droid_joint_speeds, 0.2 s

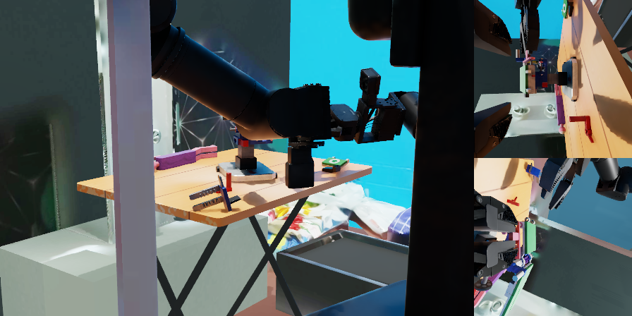R joints -8 -44 59 -75 -2 -54 3, 292 -34 122, 37 93 0, 86 -34 38, 14. L joints -33 48 -121 -112 -163 30 -80, 242 65 142, 91 -36 -18, 37 93 1, 76. Camera -696 858 311, 78 -60 -20, -61 -79 0

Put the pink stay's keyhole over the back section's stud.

[0.01, 0.00, 0.00, -0.02, 0.01, 0.02, -0.01, 1.00, 0.00, 0.00, 0.00, 0.00, 0.00, 0.00, 0.00, 0.07]
